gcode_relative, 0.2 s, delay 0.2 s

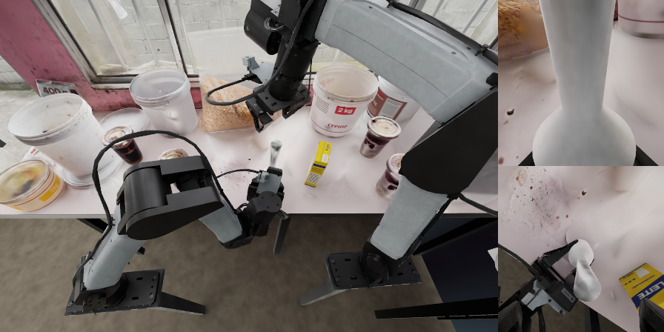R 286 -94 262, 18 14 -97, 52 -85 -3, 79. L 276 -97 39, 93 -32 -19, -33 -94 -8, 47. Camera -87 -20 584, 60 -2 -80, -8 -100 -3

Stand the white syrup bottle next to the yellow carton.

T1 G91 G1 X0.1 Y-0.1 Z-0.4 A0.0 B0.0 C0.0 S80.4
T2 G91 G1 X-4.6 Y-6.3 Z-8.9 A0.0 B-0.1 C-0.1 S2.5
